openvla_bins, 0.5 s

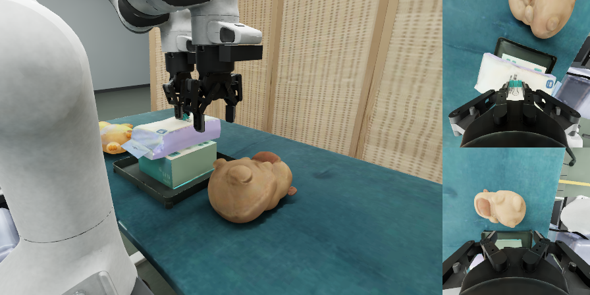R -12 -51 546, 0 93 38, -68 28 -68, 85. L -109 -102 723, 0 93 36, -42 33 -84, 29. Camera 364, 0 -92 -38

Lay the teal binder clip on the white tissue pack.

128 128 128 128 128 128 255 128 130 129 128 127 129 179
